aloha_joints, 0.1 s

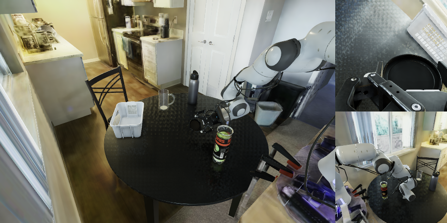R joints -26 86 7 -72 83 114 -19, 648 -3 83, 45 84 -30, 74 -16 65, 81. Camera 64 635 752, 67 -50 -55, -60 -80 -1
[-0.448, 1.504, 0.119, -1.265, 1.454, 1.986, -0.324, 0.92]

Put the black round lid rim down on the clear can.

[-0.483, 1.421, 0.104, -1.364, 1.393, 1.899, -0.594, 0.47]
